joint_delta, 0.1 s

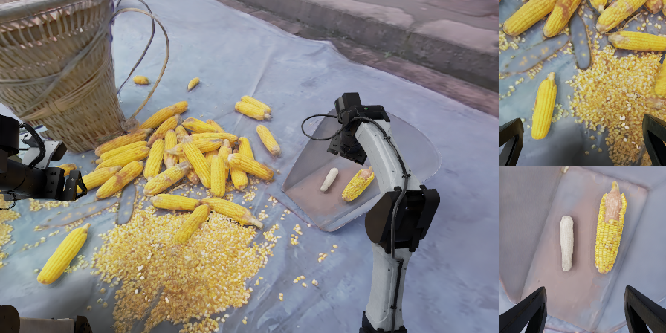R joints 4 123 131 -76 18 35, 489 -365 225, 40 -28 -87, -57 -82 1, 65. L joints 14 77 99 -84 6 12, 277 399 305, 47 1 -88, 1 -100 -1, 98. Camera -119 -35 798, 70 -2 -72, -1 -100 2

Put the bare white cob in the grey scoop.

done
